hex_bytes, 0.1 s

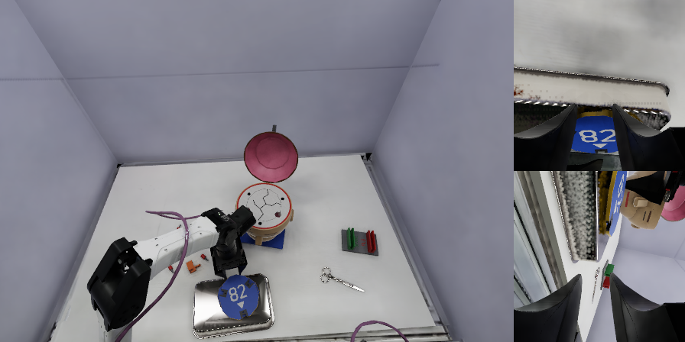R -41 814 69, -12 30 95, -4 -95 30, 30. L -95 820 286, -2 100 4, 96 1 28, 40. Camera 878, -2 76 65, 100 2 0

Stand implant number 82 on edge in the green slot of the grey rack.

800800800804801809A787B98047FC7FA80F7E7893
